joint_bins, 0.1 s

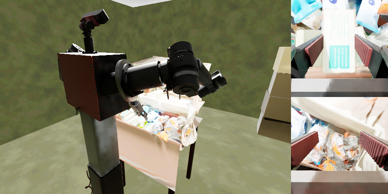R joints -34 71 74 -101 40 123 32, 492 -151 122, 28 1 -96, 40 -91 11, 79. L joints 31 102 -12 -92 -21 111 -110, 344 33 -45, 57 5 -82, -1 -100 -7, 56. Camera -430 -635 506, 72 60 -34, 64 -77 0

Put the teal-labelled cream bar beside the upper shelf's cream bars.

128 128 128 128 128 128 128 239 119 122 118 125 118 129 135 146
